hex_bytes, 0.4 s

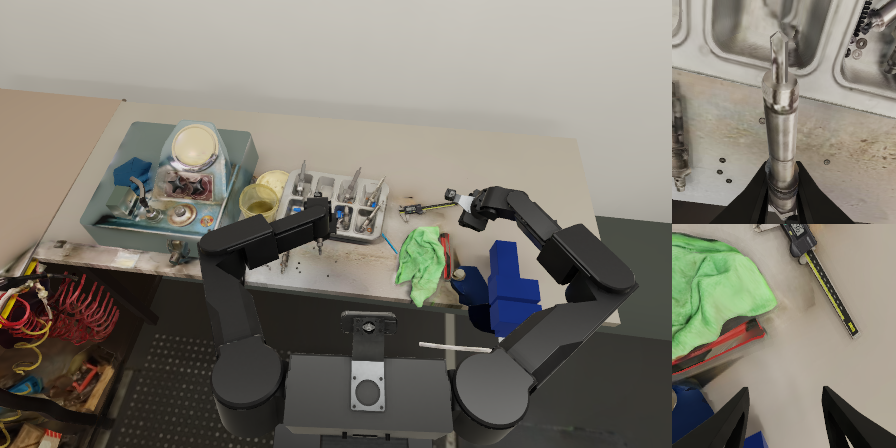R 369 1027 655, -14 93 33, 43 -25 87, 49. L -62 1103 630, -2 100 1, 100 2 4, 17. Camera 1175, -1 85 52, 100 1 0

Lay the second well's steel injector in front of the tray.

8008008008008008008095D082886B7E16C1946FC0
